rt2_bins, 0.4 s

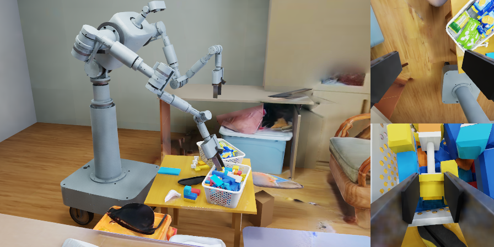R 619 -112 116, 46 -2 -89, -6 -100 0, 31. L 453 394 392, 1 -1 -100, 1 -100 1, 88. Camera 1004 -1737 983, -32 88 -34, 94 34 0

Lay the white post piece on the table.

0 119 131 174 130 127 146 197 129 59 119 127 130 192 90
